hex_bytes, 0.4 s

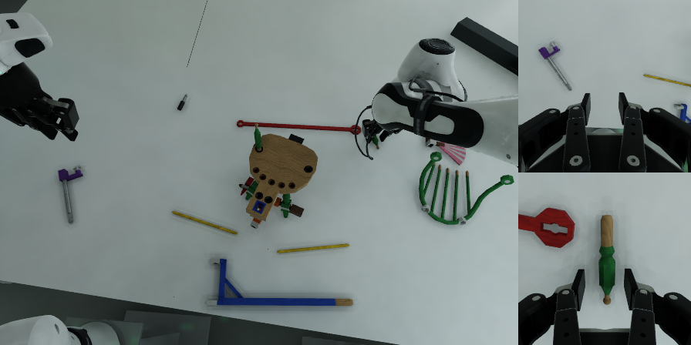R 374 738 494, 0 100 0, 99 0 13, 43. L -370 444 305, 0 100 0, 100 0 -10, 38. Camera 756, 1 89 45, 100 -1 0

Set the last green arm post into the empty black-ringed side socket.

80580880980080080080780080080080080080092A
